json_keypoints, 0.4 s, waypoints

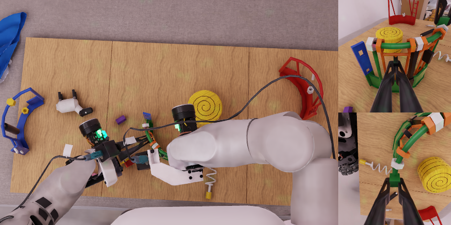R 218 -11 135, -1 0 -100, 99 14 -1, 11. L 256 71 99, 40 -90 -16, -91 -41 0, 4. Camera 141 26 1058, 18 0 -98, -3 -100 0
{"right": {"points": [219.2, -11.4, 254.5, 202.5, -13.3, 134.7, 233.6, -8.8, 134.4]}, "left": {"points": [207.5, 179.0, 117.9, 244.7, 65.8, 99.1, 266.9, 75.8, 99.1]}}

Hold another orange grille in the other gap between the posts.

{"right": {"points": [219.2, -5.7, 254.5, 208.1, -5.9, 134.6, 228.0, -4.5, 134.5]}, "left": {"points": [207.9, 179.6, 117.1, 246.6, 67.0, 99.0, 264.9, 75.1, 99.0]}}
